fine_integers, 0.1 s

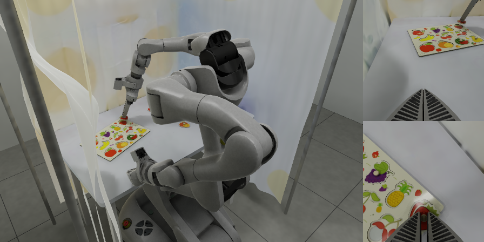R 440 -3 49, 20 28 -94, 80 -59 0, 10. L 44 238 61, 79 -8 -60, -10 -99 0, 0. Base. Camera -710 673 895, 59 -57 -56, -69 -72 0
43979,-263,4878,-26298,-13272,-4589,1025,4436,23793,6102,27652,-1435,13786,0,0,0,0

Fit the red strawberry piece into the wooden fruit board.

44036,159,4625,-26291,-13273,-4626,508,4448,23814,6126,27659,-1423,13799,0,-9,-8,1
